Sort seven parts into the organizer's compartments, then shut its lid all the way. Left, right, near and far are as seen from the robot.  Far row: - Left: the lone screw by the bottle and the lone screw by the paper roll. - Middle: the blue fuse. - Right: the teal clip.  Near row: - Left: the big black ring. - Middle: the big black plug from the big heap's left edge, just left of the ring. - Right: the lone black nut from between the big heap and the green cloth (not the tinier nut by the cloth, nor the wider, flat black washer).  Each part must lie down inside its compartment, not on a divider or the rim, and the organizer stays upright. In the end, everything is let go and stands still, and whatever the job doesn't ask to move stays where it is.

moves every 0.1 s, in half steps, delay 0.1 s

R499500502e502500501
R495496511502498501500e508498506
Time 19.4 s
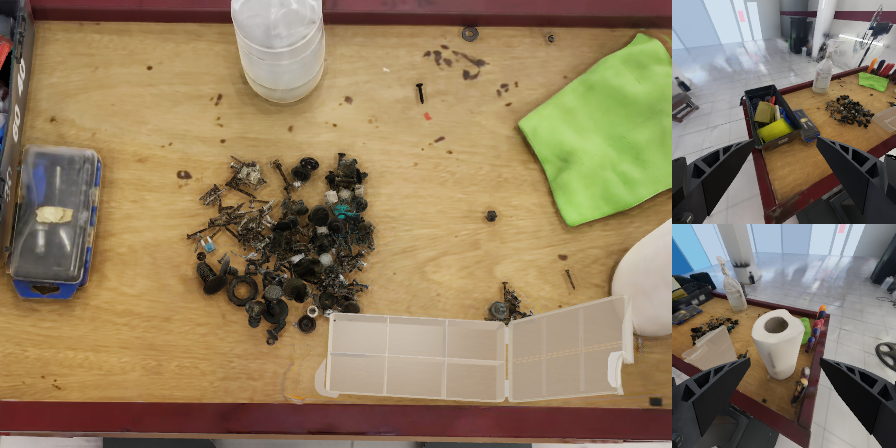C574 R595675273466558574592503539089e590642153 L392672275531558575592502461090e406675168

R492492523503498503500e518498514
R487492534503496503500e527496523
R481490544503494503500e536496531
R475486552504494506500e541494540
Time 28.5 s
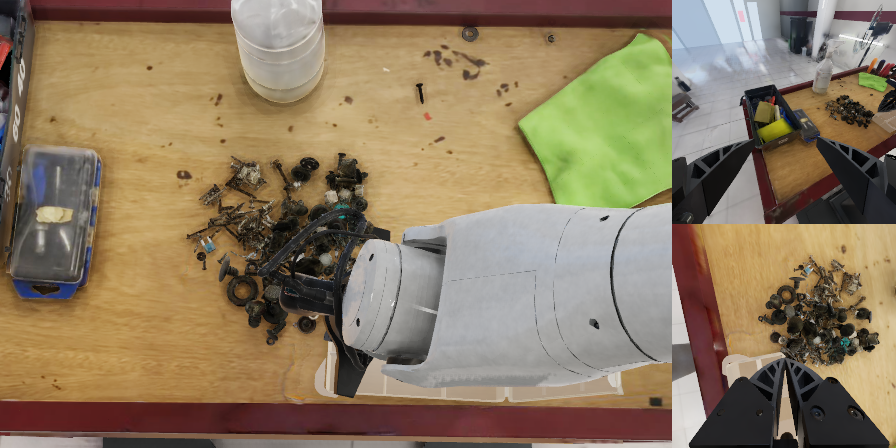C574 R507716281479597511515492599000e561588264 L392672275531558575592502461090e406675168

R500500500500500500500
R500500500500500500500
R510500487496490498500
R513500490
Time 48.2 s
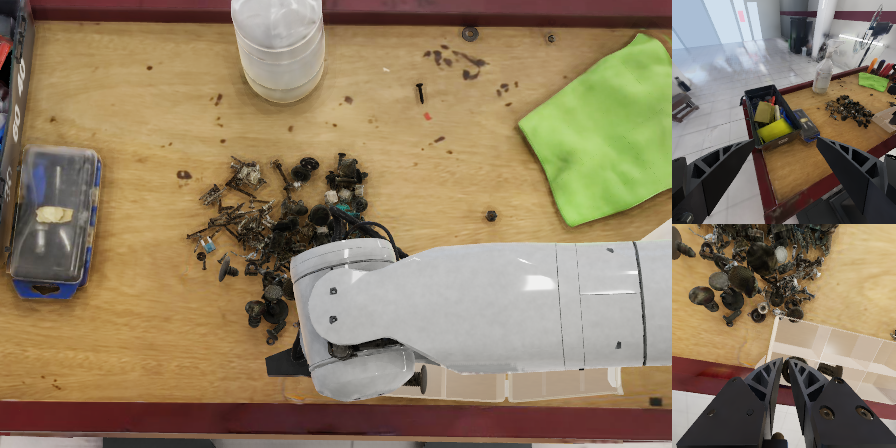C574 R504723271501600497598500518007e579635271 L392672275531558575592502461090e406675168

R500518500e494498504
R500506500500500500514e497492503
R501500503500500500506
hold
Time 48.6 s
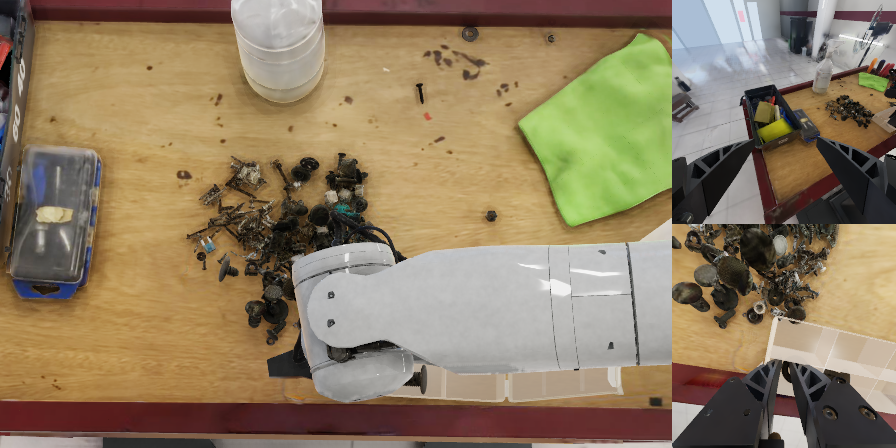C574 R504725270501600497598500518013e578635271 L392672275531558575592502461090e406675168

hold
hold
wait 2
R500488500
R500476500
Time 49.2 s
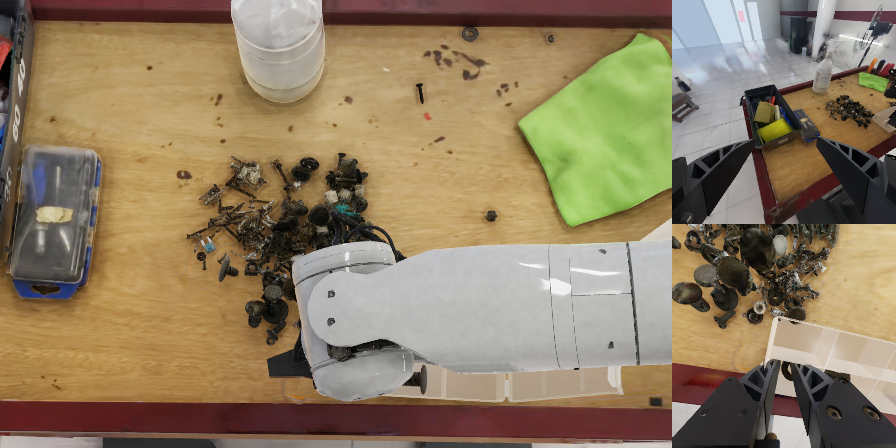C574 R504725270501600496598500518013e578635271 L392672275531558575592502461090e406675168

R499470502
R500482500
R497482503500500500506
R494476504500500500506
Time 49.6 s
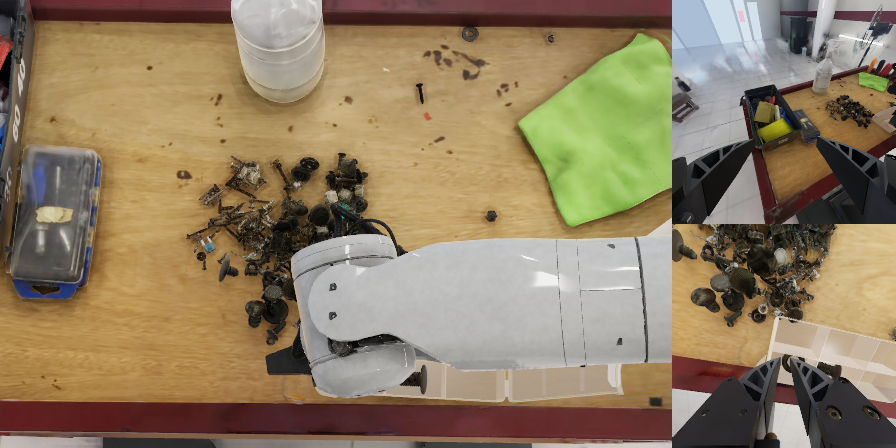C574 R504720270501600496598500517015e579632271 L392672275531558575592502461090e406675168

R492470509
R492470508
R490472507
R493484506
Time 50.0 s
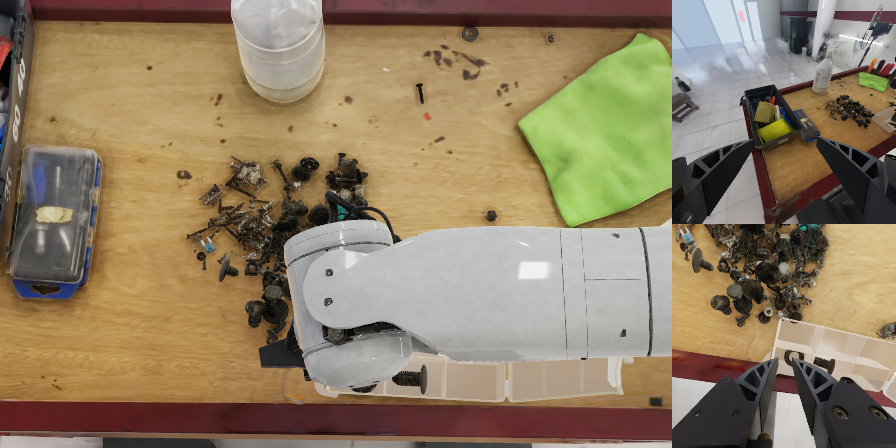C574 R503715271500600496599500517018e578630271 L392672275531558575592502461090e406675168

R498494504
hold
hold
R486502516504496502500e489502506
R450506554513484506500e460510517
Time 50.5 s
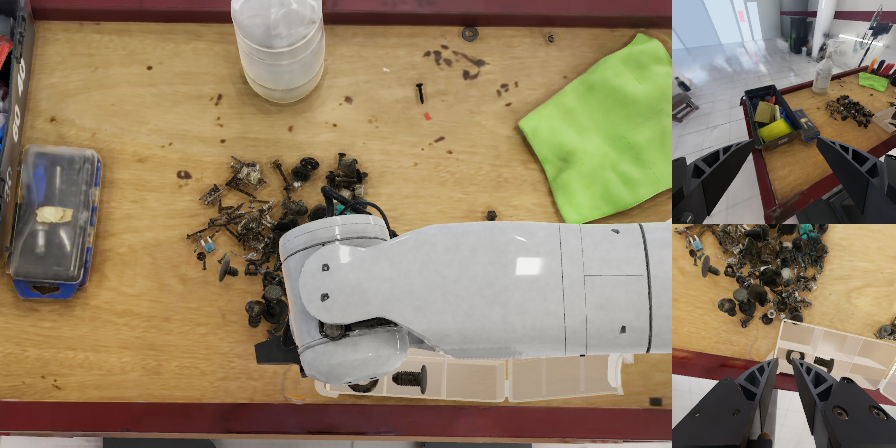C574 R502714273500600497598500518018e576630272 L392672275531558575592502461090e406675168

R404508593522472510500e425520531
R375506607525464509500e400526533
R368504597523464508500e395528526
R383502573518472508500e408526516
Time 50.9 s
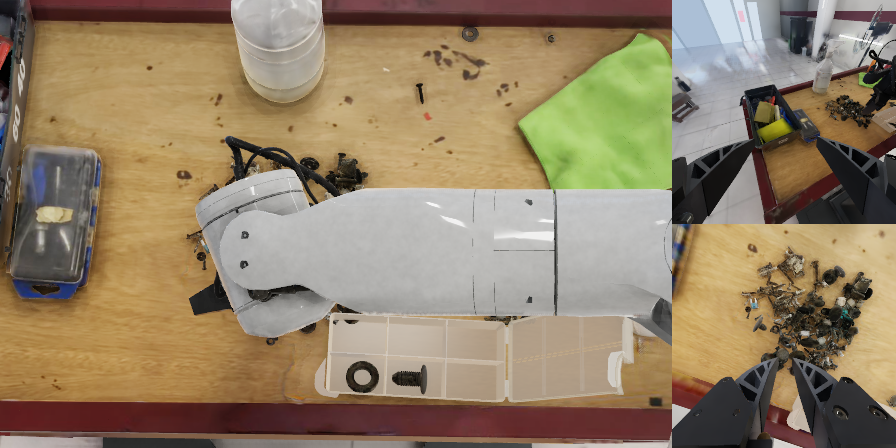C574 R482715292494599512592501540018e563633277 L392672275531558575592502461090e406675168

R425500541511482505500e440518507
R468500512504494502500e475508502
R490500502
hold
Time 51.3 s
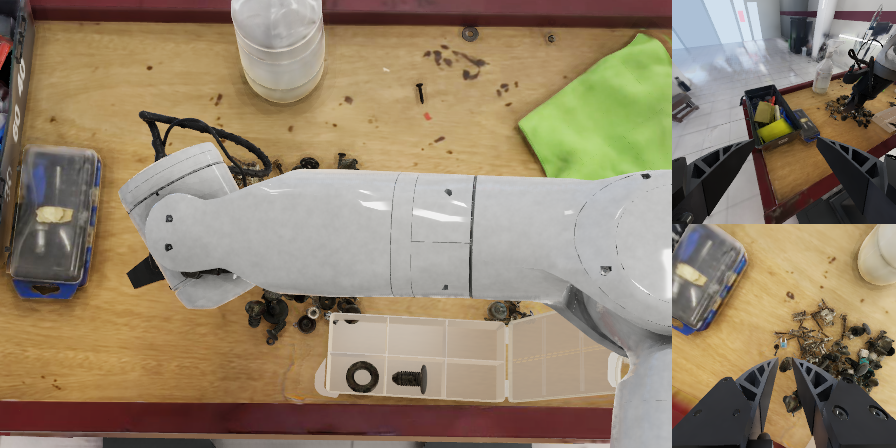C574 R470715300490598518587500549018e552636279 L392672275531558575592502461090e406675168

hold
hold
R497512503
R494522508500498500500
R493528510
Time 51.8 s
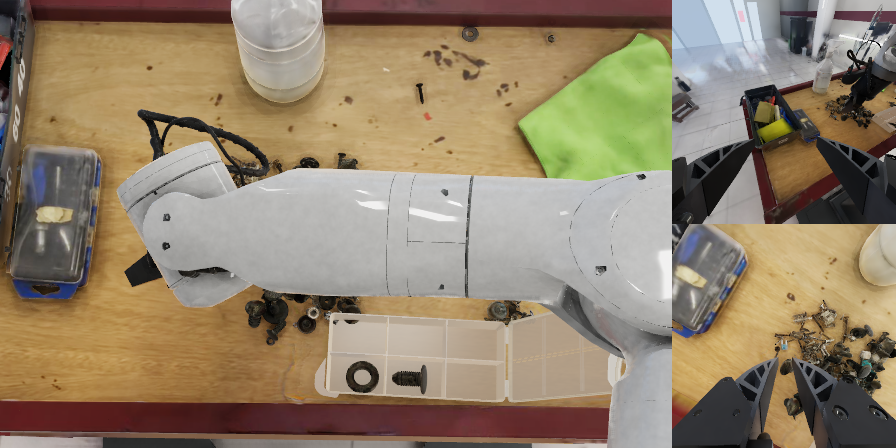C574 R469717301489598518587500550018e551637278 L392672275531558575592502461090e406675168

R495528511500498500500
R495528511
R497522507498498499500
R496522505
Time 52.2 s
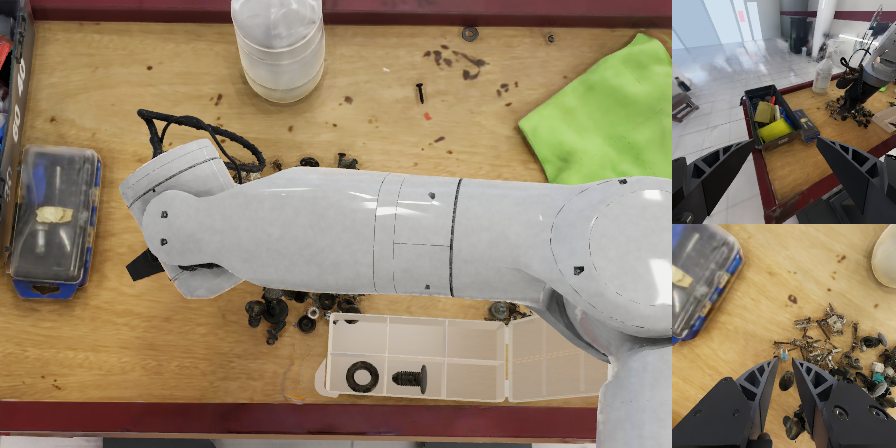C574 R468722303489598518586500551018e549640278 L392672275531558575592502461090e406675168

R495526507
R495530507
R498522505501498498500
R499514502
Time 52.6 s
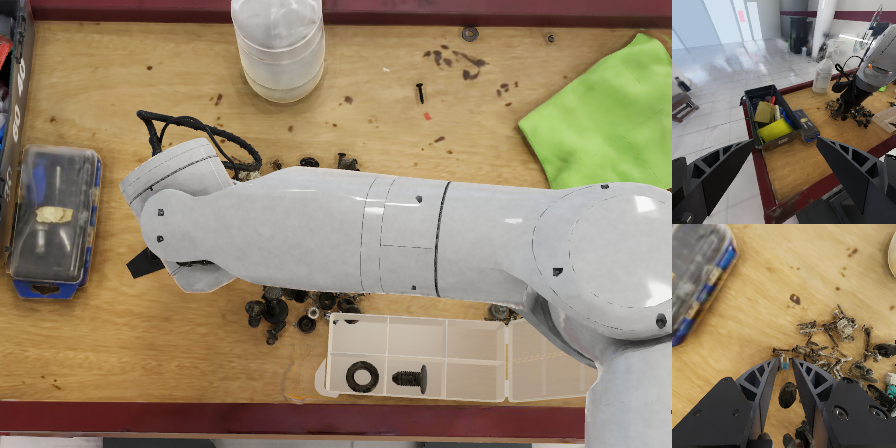C574 R467727304489598518586500551018e547642278 L392672275531558575592502461090e406675168

R500512500
R500508500
hold
R501502498500500500481
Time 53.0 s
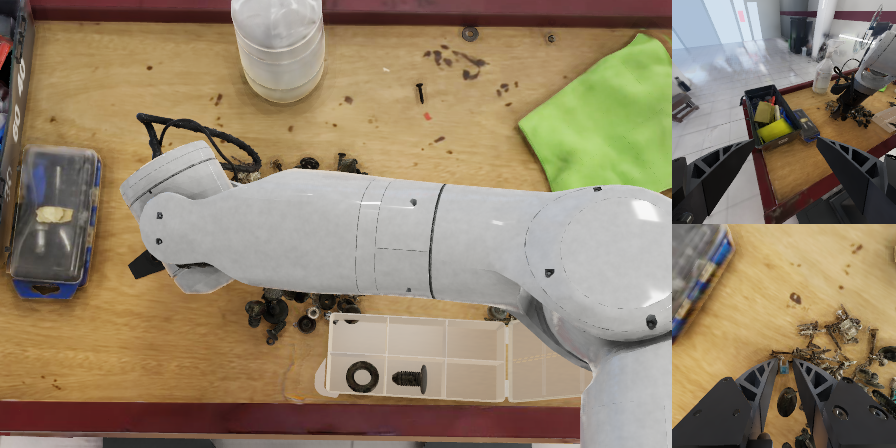C574 R467728305490598518586500551018e547643278 L392672275531558575592502461090e406675168

R501502498500500500481
R501502498500500500491
R501502498500500500491
R501502498500500500491
R502490496
R502478495
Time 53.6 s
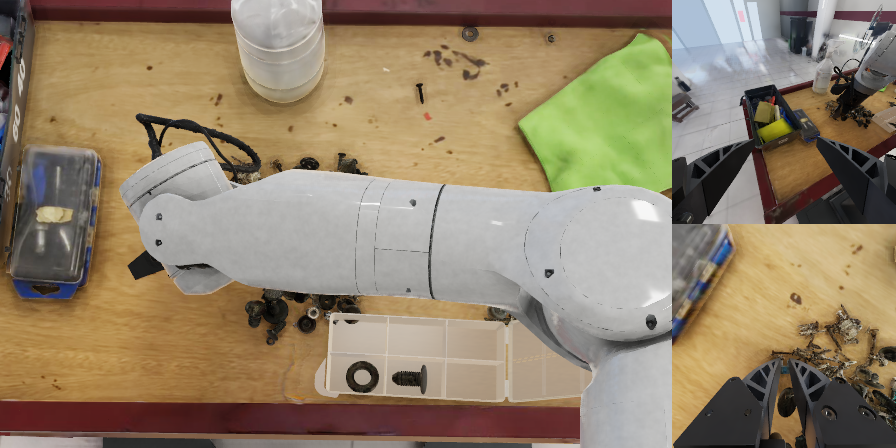C574 R467728304490598518586500551009e547643278 L392672275531558575592502461090e406675168

R503472499
R503470499
R505470493
R505468493
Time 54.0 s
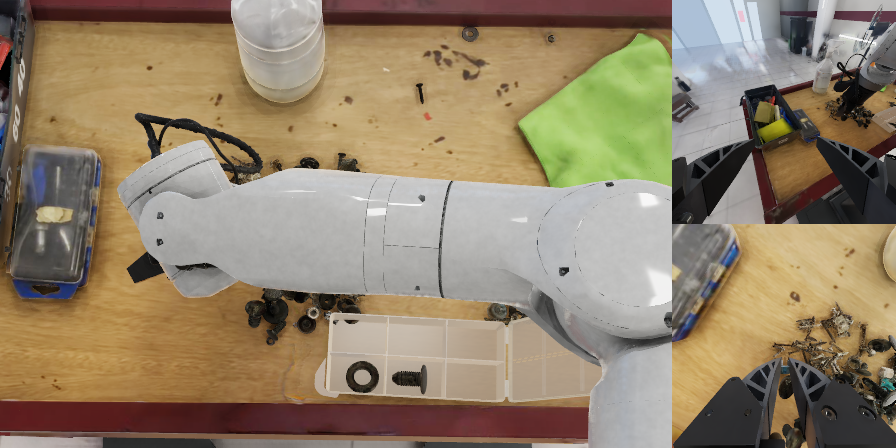C574 R468723302490598518586500551009e549640278 L392672275531558575592502461090e406675168

R505468493
R505468493
R505468493
R505470493
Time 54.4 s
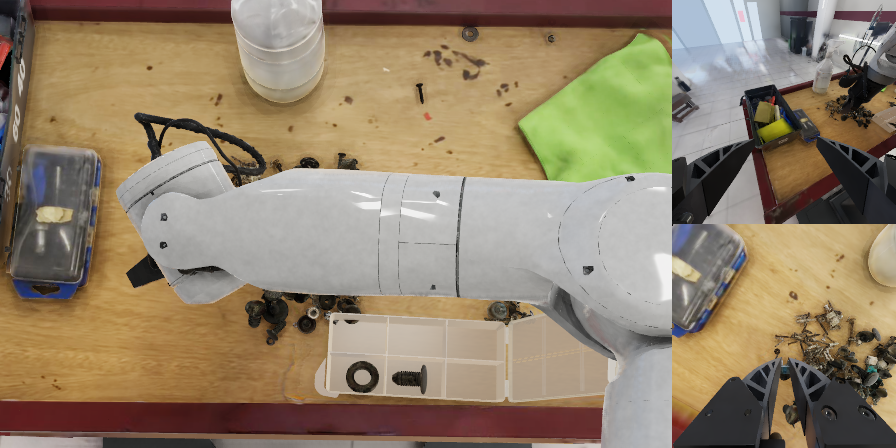C574 R469718300490598517586500552009e551637278 L392672275531558575592502461090e406675168

R504472495
R501482498e504476502
R499492502e499482502
hold
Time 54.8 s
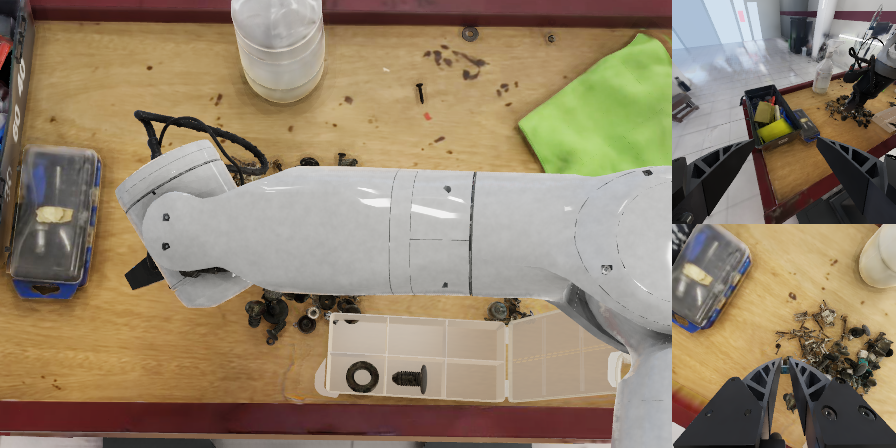C574 R470714299490598518586500551009e552634279 L392672275531558575592502461090e406675168

hold
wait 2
R501498498500496500491e502492501
R508500491501490498491e504474500
R524504484500484496491e506450501
